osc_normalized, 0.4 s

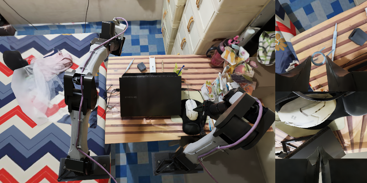R 239 -351 97, 10 28 -96, -92 38 2, 0. L 594 50 162, 60 -29 -75, -43 -90 0, 26. Camera 27 -23 921, 38 -3 -93, -5 -100 0

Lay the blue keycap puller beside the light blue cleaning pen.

[0.000, 0.000, 0.000, 0.000, 0.000, 0.000, 1.00, 0.027, 0.001, -0.345, 0.032, 0.082, 0.014, 1.00]
